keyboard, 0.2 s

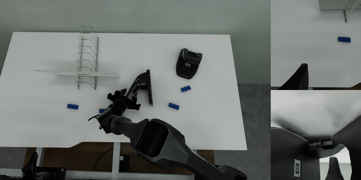R -24 777 237, 36 64 68, -92 10 38, 49. L -331 527 -20, -3 62 78, 100 6 0, 100. Camera 829, 0 95 31, 100 0 0

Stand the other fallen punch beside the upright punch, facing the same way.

R> x43
